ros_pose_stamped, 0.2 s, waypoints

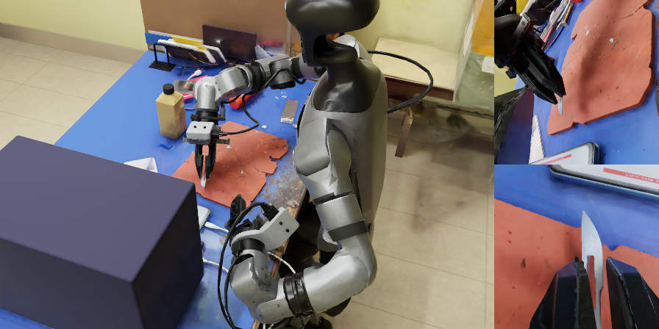R 250 63 44, -19 64 -75, 97 26 -3, 9. L 112 159 85, 36 -92 -14, -58 -11 -81, 56. Camera -111 747 783, 26 -68 -68, -93 -36 0
right_pose: {position: {x: 0.2495, y: 0.0629, z: 0.0435}, orientation: {x: -0.574, y: -0.737, z: -0.208, w: 0.290}}
right_gripper: {position: 0.0091}
left_pose: {position: {x: 0.1118, y: 0.1590, z: 0.0853}, orientation: {x: 0.360, y: -0.663, z: 0.652, w: 0.082}}
left_gripper: {position: 0.0561}

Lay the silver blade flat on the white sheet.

right_pose: {position: {x: 0.2503, y: 0.0633, z: 0.0454}, orientation: {x: -0.572, y: -0.738, z: -0.211, w: 0.290}}
right_gripper: {position: 0.0054}
left_pose: {position: {x: 0.1111, y: 0.1592, z: 0.0850}, orientation: {x: 0.358, y: -0.664, z: 0.651, w: 0.081}}
left_gripper: {position: 0.0551}
